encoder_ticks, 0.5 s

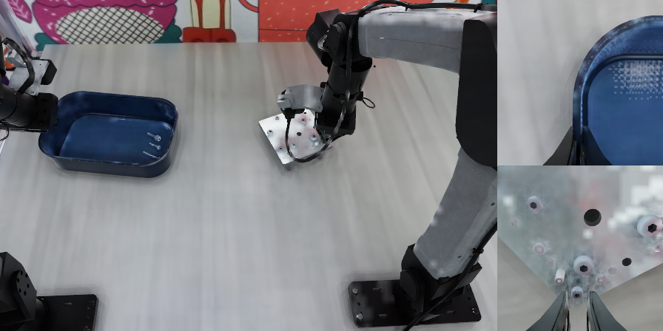R joints 18 104 71 -57 0 -59, 306 -202 60, 0 0 -100, 97 -23 0, 15. L joints 10 95 51 -21 11 14, 366 332 51, 45 -11 -89, -13 -99 5, 4. Camera -118 -12 636, 53 -5 -85, -5 -100 3
2249,3230,2854,1401,2046,1373,15,2164,3131,2633,1813,2168,2212,4

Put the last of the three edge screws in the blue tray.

2252,3248,2853,1405,2050,1376,14,2164,3131,2633,1813,2168,2212,1
